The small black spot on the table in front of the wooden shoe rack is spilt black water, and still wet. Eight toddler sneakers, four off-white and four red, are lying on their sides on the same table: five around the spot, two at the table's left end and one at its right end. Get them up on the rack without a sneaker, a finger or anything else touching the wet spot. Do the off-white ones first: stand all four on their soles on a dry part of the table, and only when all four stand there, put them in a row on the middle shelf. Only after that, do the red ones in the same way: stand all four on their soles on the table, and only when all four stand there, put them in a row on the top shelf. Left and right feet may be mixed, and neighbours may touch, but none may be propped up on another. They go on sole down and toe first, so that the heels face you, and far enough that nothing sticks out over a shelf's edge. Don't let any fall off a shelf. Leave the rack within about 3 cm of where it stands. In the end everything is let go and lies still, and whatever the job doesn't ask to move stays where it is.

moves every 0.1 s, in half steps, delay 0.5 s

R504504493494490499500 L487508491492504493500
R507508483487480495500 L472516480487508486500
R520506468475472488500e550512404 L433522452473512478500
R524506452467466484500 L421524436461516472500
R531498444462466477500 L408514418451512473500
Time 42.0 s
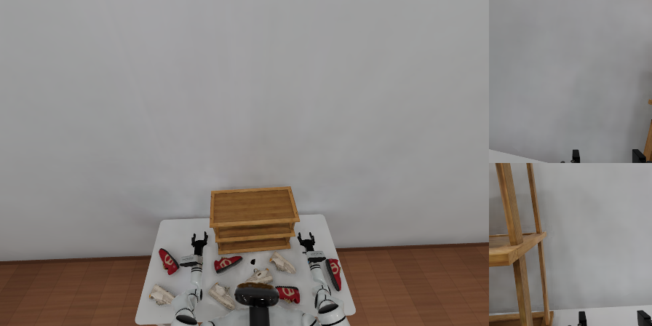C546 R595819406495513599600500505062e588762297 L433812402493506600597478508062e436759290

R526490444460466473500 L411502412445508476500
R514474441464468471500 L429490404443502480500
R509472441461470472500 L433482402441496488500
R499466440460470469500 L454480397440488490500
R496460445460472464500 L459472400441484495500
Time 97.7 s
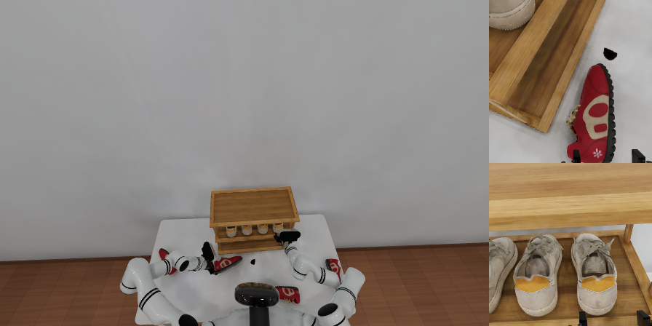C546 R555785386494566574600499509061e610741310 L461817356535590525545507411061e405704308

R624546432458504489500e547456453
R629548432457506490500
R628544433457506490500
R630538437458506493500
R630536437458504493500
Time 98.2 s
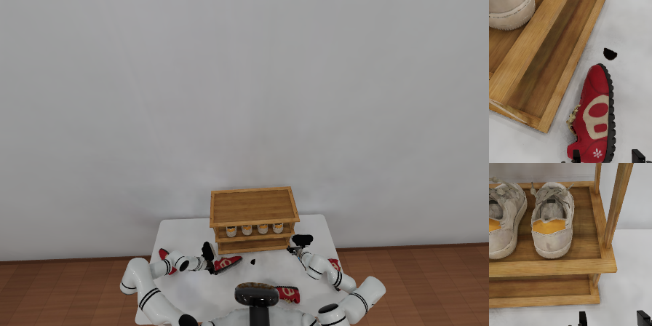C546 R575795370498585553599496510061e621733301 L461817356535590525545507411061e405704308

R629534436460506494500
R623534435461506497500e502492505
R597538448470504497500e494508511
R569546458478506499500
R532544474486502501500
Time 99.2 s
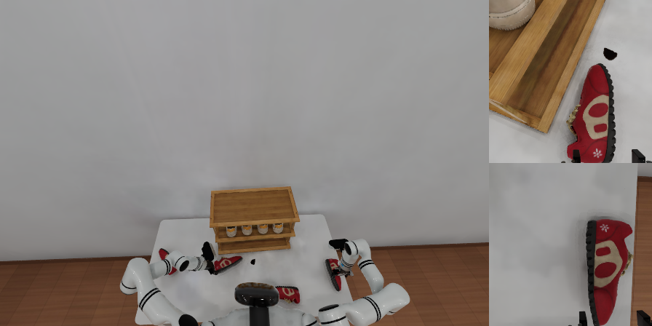C546 R630816340509599492599492511061e629722295 L461817356535590525545507411061e405704308

hold
R499508497 L518502510
R499514497500502500500 L534504517
R499526497 L564506533
R500534496 L583508541e539546537
R500536496 L591510541503506499500e542558532
R500536496 L579522530
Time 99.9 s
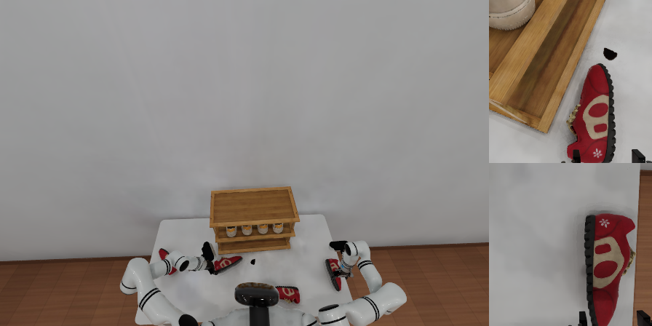C546 R630819340508599492599493511061e628725296 L461817356534591525547506412061e406706309

R500532496 L559526521
R499528497 L550524521
R499520497 L529532514e523548504
R499514497 L522532510e518550496
R498508499499500502460 L513534501
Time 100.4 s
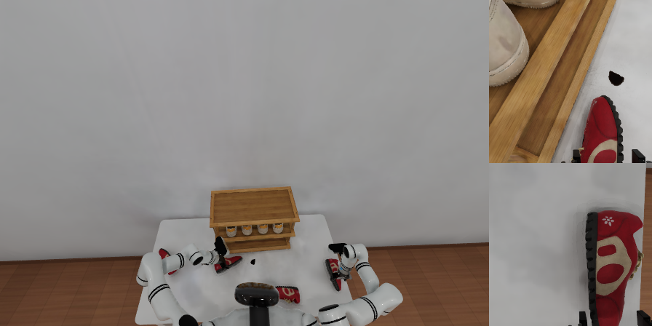C546 R631827340508599493599492511061e627728296 L478821365534591525546507412061e414714316

R498504499499502502460 L512530502
R497500501500502500460 L512520507
R497500501500500500460 L510514503
R498500499500498500460 L506506501500500500460
R498500499500500500460 L504502502500500500460
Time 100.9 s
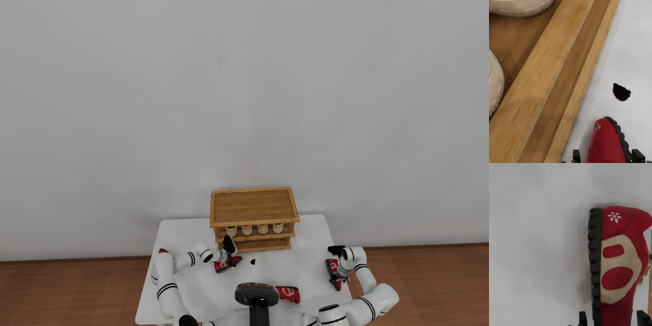C546 R631832339508599492599493510048e625731296 L485828368535590525545507411061e422722319

L503500504500500500460e498508495
L503500504501500498460e498508495
L500502500500500500460
L500500500500498500460
hold
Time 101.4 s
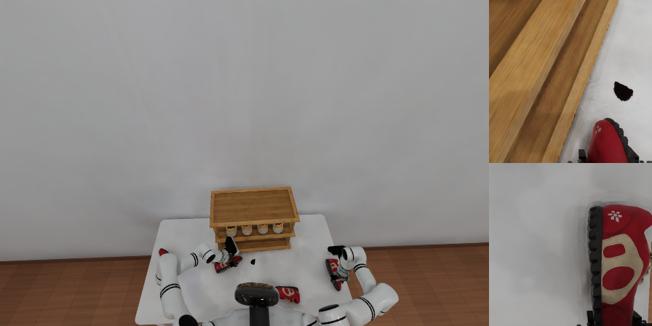C546 R631832340508599492599493510043e625731296 L487831369535591525545507411045e424726320

hold
hold
hold
R500488500 L499486502
R500474500500498500490 L500474500
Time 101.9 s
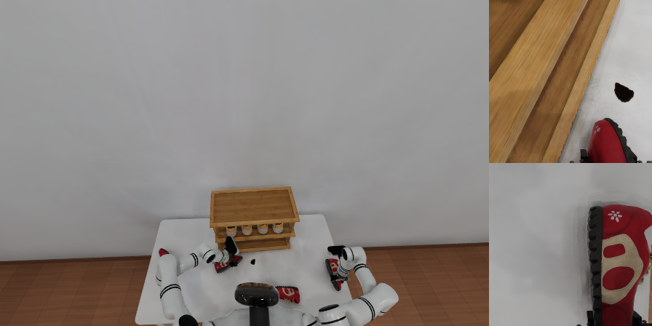C546 R631832340508599492599493510043e625731296 L487831369535590525546507411045e424726319

R507456499509486496490 L494456499503504499490
R514446496518476492490 L488442493505508498490
R520448484527462488490 L471432482510510499490
R521454478535452483490 L458428472514512499490
R516464467537448479490 L439418469522514501490
R510474465535446478490 L429408468531518501490
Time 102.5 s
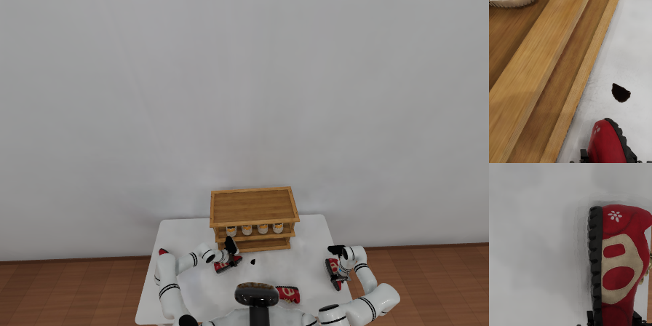C546 R630827340508600495599492514043e627728291 L487826368536590524544507411045e420722318

R502488460534448475490 L423426474543516505490
R497496460535452474490e438512347 L420448483548512508490
R481512455535456474490e405540349 L434486484548508513490
R478520456537460470490 L447512489548500513490
R466536454534462466490 L467546484542490514490
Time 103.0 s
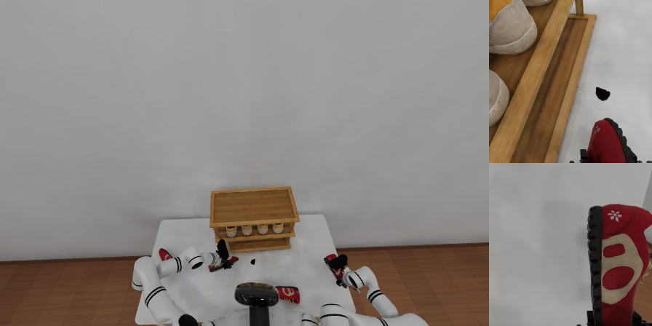C546 R633816337518593532581468549043e629720263 L478806359541585533531521407045e406713306

R462544456534464464490 L480564487541484513490
R461550463529472468490 L498582492536480513490
R463556468527478472490 L504596493533476514490
R470550484519486483490 L514590496526476510490
R477548492509496496490 L519588494518476508490
